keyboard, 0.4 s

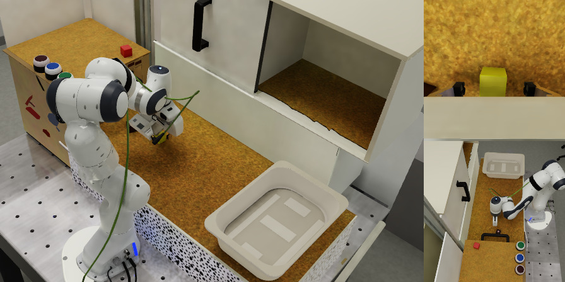R -122 1210 1440, 0 100 1, 78 1 -63, 79. Camera 1258, 4 65 75, 100 -6 0

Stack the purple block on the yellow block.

> a2 r8 s5 i4 q16 l1
